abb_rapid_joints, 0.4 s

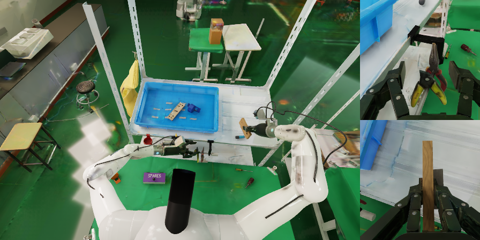R joints 158 -34 -114 50 -61 -70 68, 597 -399 396, 65 20 -73, 25 -97 -5, 14. L joints -100 52 81 -74 36 35 -7, 511 -108 276, 30 -90 -31, -95 -30 -5, 65. Camera -117 1 1281, 65 1 -76, 4 -100 3
T_ROB_R: MoveAbsJ [158.1,-33.9,-113.8,49.9,-61.0,-69.5,68.2], vmax, fine, tool0;
T_ROB_R: g_MoveTo 14.0;
T_ROB_L: MoveAbsJ [-99.7,52.4,81.0,-73.7,35.6,35.1,-6.8], vmax, fine, tool0;
T_ROB_L: g_MoveTo 64.6;

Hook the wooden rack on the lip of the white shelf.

T_ROB_R: MoveAbsJ [141.2,-17.7,-101.3,41.4,-40.0,-77.4,14.3], vmax, fine, tool0;
T_ROB_R: g_MoveTo 0.0;
T_ROB_L: g_MoveTo 65.6;
